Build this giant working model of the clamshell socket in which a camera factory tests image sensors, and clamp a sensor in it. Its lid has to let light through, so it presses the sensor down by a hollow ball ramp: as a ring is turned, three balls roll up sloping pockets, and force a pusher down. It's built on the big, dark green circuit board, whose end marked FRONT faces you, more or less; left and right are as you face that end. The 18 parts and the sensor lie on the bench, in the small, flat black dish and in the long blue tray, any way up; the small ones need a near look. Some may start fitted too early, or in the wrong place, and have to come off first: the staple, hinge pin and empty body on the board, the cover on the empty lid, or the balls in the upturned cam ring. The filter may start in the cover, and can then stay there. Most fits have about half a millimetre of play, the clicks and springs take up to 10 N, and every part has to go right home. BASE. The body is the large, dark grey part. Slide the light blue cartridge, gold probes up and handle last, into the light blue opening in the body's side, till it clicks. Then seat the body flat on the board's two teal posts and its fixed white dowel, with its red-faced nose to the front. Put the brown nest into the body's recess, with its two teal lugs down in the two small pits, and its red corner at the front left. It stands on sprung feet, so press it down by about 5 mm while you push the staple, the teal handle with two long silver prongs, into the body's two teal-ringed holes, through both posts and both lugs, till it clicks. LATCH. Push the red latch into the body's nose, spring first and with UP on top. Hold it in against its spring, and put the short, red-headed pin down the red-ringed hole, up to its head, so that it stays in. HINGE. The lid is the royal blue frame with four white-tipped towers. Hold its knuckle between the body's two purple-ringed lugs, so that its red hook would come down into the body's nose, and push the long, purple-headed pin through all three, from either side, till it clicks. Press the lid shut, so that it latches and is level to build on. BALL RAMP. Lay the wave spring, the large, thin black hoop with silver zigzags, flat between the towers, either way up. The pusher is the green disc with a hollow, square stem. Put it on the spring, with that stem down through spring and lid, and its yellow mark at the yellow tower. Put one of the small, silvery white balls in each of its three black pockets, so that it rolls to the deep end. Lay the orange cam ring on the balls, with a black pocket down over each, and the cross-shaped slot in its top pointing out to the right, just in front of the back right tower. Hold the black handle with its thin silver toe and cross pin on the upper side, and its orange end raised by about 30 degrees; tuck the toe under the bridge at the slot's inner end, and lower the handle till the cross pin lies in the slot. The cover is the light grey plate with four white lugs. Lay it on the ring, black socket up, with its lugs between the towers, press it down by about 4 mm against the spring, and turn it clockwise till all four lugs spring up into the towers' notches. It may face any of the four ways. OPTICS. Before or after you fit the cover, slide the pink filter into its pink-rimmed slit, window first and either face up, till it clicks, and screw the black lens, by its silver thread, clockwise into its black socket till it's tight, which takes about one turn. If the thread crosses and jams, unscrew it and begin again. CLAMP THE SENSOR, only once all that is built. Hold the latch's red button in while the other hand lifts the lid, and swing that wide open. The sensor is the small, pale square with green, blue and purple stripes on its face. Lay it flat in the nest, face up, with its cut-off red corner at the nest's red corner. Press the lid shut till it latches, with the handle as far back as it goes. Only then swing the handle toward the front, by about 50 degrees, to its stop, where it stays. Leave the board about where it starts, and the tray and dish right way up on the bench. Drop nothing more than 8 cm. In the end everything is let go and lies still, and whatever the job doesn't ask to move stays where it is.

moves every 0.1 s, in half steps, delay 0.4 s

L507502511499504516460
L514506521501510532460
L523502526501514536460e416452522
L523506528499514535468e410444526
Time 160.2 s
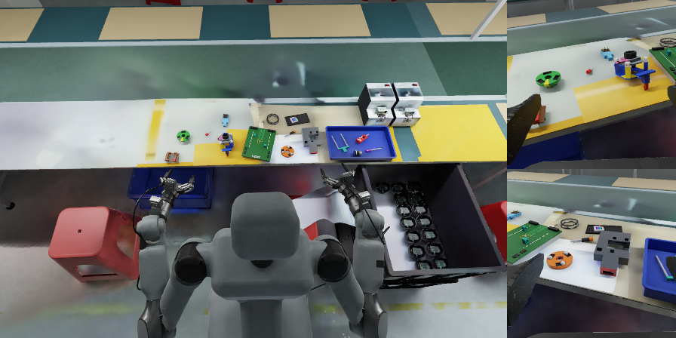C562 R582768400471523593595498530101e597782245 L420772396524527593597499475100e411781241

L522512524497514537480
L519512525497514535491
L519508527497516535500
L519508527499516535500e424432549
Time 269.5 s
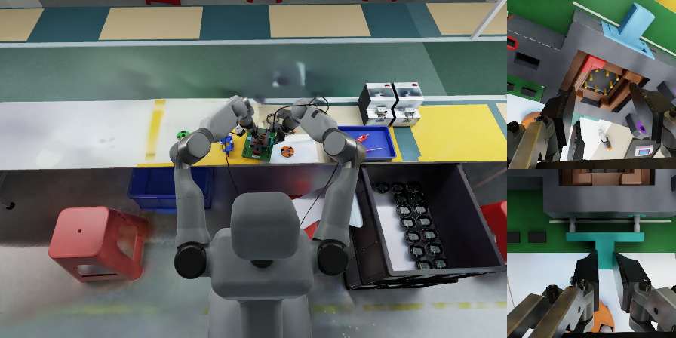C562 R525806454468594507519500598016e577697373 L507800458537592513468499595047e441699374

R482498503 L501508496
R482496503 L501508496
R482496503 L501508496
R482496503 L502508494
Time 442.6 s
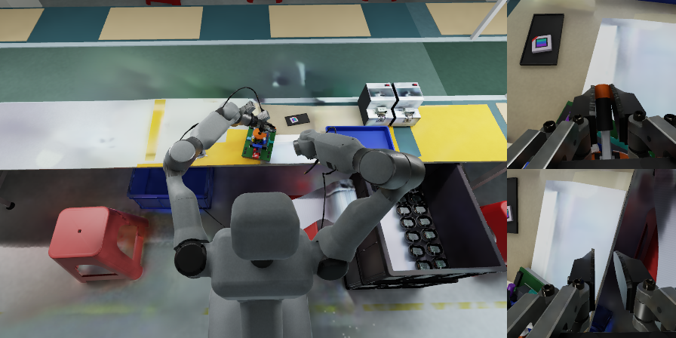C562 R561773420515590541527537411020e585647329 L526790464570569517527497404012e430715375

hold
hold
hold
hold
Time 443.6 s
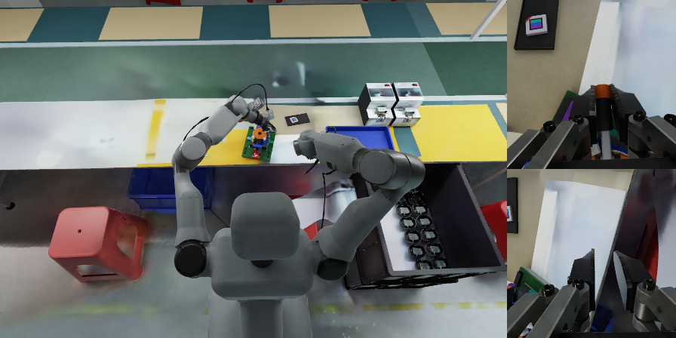C562 R561773420515590541527537411020e585647329 L526792465560579515527498404014e438711376

hold
hold
hold
L473466494500498500500
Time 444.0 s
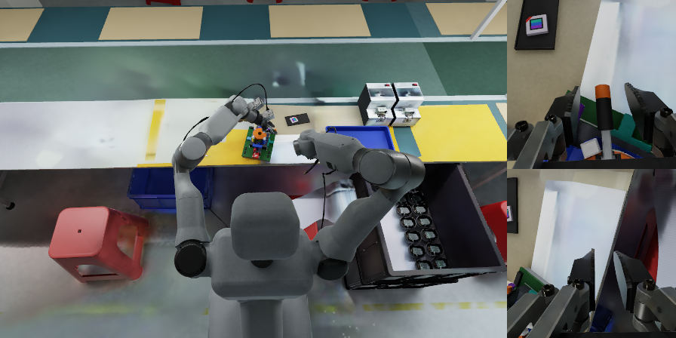C562 R561773420515590541527537411020e585647329 L526792465560579515527498404039e437711376

L443434486500496500500
L428440488499488502500
L435470482497482503500
L442490471494484505500
L438492472496486505500
L436492478499488504500
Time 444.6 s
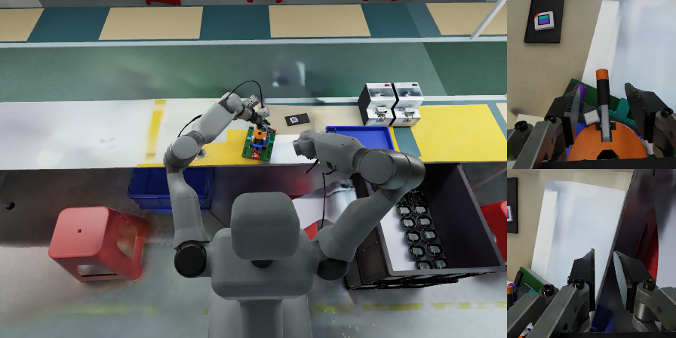C562 R561773420515590541527537411020e585647329 L517784464558580517530498405039e430706373

L434496475497488501500e456460467
L459500483497492501500e482460478
L452502485499494504500
L443502482499490504500
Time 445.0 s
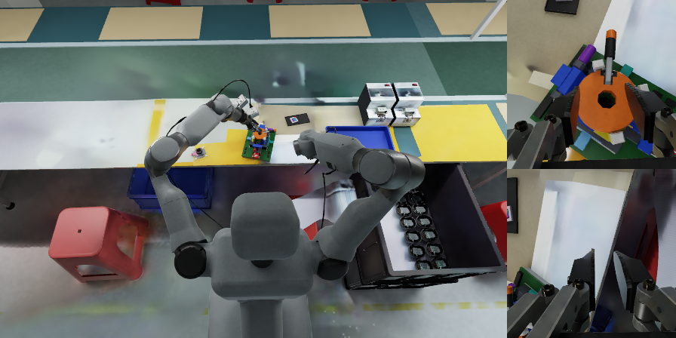C562 R561773420515590541527537411020e585647329 L503781460553582522542497409039e417700368

L426502481499488504500
L459500483498494499500e484468476
L457502484498494499500e488464477
L436506482500492506500
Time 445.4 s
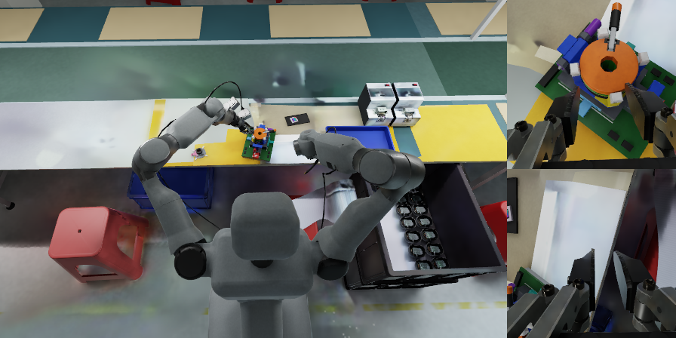C562 R561773420515590541527537411020e585647329 L493781457550583524549496413039e411694363

L426506481499488504500
L457504484497492501500
L459504485500494500500e488476477
L445504483500492500500e484472472
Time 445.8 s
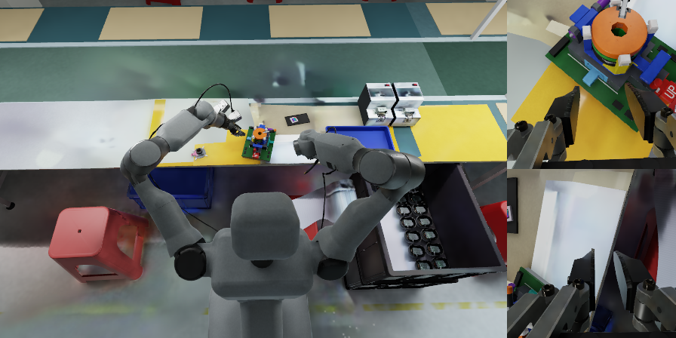C562 R561773420515590541527537411020e585647329 L479781454547584528555497417039e405689357

L422510480499488504500
L452506487499492502500
L459508485497494501500
L445510483499492502500e485482474
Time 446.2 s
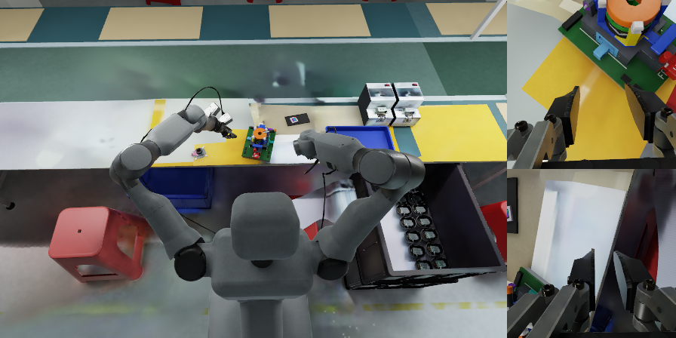C562 R561773420515590541527537411020e585647329 L471782451545584529559497419039e400686352

L426512481499488502500e481480467
L452508485499492502500
L456510486500492500500
L447514481500490500500
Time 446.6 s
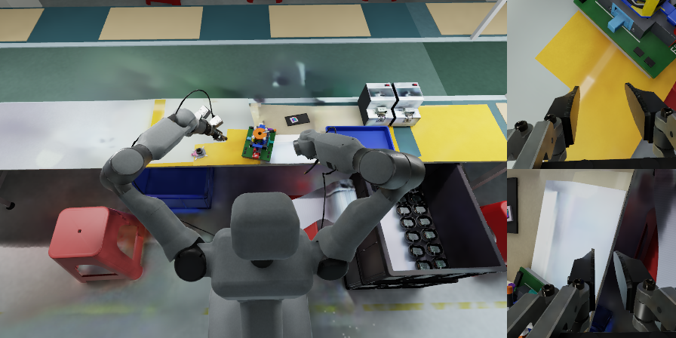C562 R561773420515590541527537411020e585647329 L459783448542585532564497423039e395684346

L431520480499488502500e480494471
L458512487497492501500e497486484
L458514487499490502500
L446522485500488500500
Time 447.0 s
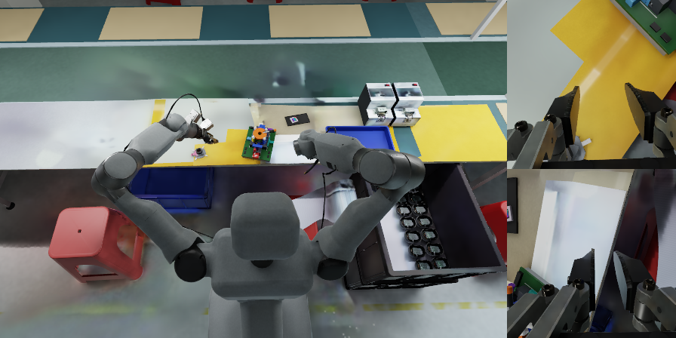C562 R561773420515590541527537411020e585647329 L447785445538586534569498428039e392682341

L440528479498488499500
L458520487499492502500e493496487
L473518492502492501500e500492494
L475524492502490501500
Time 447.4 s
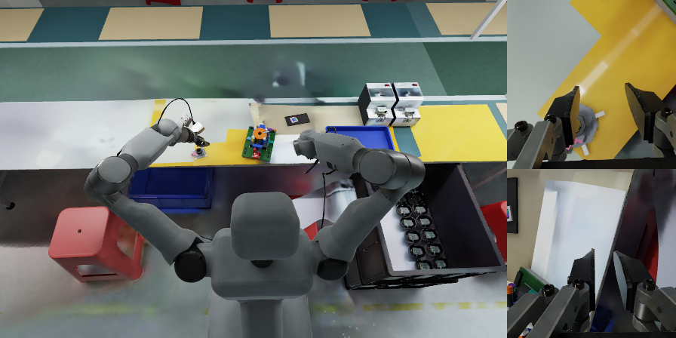C562 R561773420515590541527537411020e585647329 L436788443534586537575499433039e389681337

L476528488498490499500
L484522491498494499500
L488518492500496500500
L490516493500496500500
